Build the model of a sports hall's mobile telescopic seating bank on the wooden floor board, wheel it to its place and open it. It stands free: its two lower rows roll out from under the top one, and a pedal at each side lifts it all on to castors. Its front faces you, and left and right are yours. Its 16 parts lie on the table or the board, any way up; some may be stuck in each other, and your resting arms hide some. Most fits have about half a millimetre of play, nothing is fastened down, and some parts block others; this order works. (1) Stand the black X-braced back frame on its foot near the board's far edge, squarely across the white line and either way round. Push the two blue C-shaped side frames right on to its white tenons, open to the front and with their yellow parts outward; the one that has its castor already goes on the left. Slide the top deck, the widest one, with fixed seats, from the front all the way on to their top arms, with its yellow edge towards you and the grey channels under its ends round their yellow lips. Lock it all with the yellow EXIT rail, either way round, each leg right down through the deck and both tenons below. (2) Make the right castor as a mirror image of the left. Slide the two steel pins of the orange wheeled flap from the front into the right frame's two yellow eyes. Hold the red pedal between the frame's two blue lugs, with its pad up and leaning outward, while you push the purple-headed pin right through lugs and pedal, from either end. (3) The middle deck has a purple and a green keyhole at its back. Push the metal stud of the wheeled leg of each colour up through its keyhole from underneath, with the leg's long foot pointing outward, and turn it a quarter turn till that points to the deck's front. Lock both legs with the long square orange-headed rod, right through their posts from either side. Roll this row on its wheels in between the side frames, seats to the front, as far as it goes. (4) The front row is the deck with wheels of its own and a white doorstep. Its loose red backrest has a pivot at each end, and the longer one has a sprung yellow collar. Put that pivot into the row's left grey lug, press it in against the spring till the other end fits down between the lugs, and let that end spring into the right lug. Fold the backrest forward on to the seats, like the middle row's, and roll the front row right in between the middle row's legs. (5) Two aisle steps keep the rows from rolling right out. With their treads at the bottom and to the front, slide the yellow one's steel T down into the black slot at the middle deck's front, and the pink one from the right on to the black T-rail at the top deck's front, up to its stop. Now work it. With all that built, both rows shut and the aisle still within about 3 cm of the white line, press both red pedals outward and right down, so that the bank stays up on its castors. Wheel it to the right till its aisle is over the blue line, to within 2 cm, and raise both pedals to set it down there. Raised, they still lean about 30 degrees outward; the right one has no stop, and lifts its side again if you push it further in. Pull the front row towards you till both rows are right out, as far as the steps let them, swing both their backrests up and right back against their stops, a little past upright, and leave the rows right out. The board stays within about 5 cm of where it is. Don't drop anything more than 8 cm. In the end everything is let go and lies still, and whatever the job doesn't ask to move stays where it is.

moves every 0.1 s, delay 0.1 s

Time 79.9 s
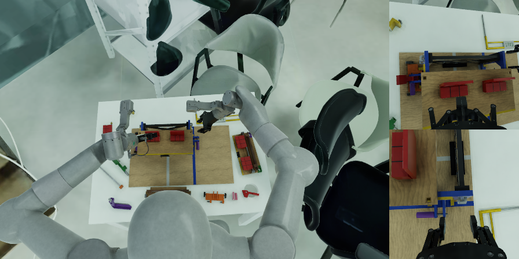C567 R506792378449586498496500600040e575716311 L456771355532582548593463502000e375714272

R514491501e511488498 L515505475501500489500
R506496503 L517505473502500488500
R501498501 L515506475502500489500e493511477
L515509474501500489500e494511477
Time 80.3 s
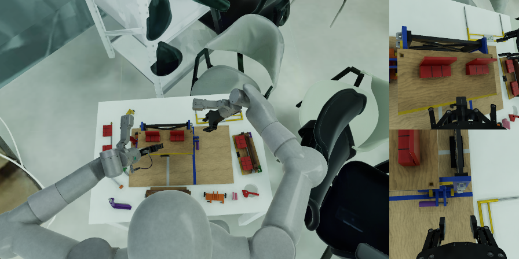C567 R510790379449586498497500600040e578713310 L463774345545574550586449500000e372716263

L516508475502499489500
L514509476501500490500
L507506486500500494500
L501510496501500497500
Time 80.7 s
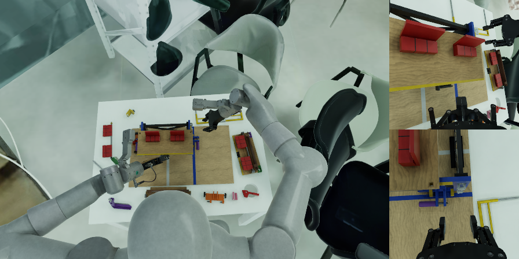C567 R510790379449586498497500600040e578713310 L469777336554567551578438499000e370719257

L500513500502500496500
Re500493501 L498516499501499497500
Re500493502 L498513500501499498500
L499510500501500498500
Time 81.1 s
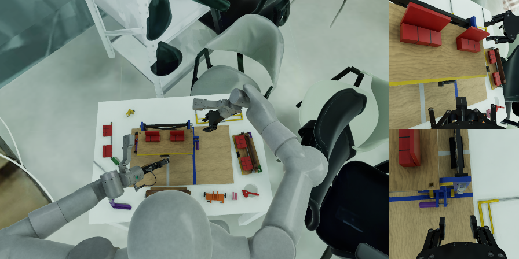C567 R510790379448586498497501600040e578712310 L469782335557564551575434498000e370720255

L499508501500500498500
L499507502
L499506502501499498500
L500506501
